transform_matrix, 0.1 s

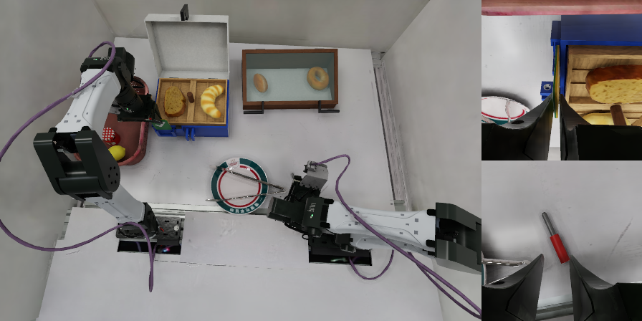R 143 -171 65, 75 -14 -64, -19 -98 -1, 30. L 328 304 136, 1 0 -100, 100 5 1, 4. Camera -26 25 839, 31 0 -95, 5 -100 2
right matrix: 0.630 -0.188 0.754 0.143 -0.128 -0.982 -0.138 -0.171 0.766 -0.009 -0.643 0.065; gripper: 0.030
left matrix: -0.045 0.999 0.014 0.328 0.999 0.045 -0.001 0.304 -0.002 0.014 -1.000 0.136; gripper: 0.004

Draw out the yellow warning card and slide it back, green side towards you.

right matrix: 0.630 -0.187 0.754 0.143 -0.126 -0.982 -0.139 -0.171 0.767 -0.007 -0.642 0.065
left matrix: -0.036 0.999 -0.003 0.328 0.999 0.035 -0.003 0.304 -0.003 -0.003 -1.000 0.127; gripper: 0.000
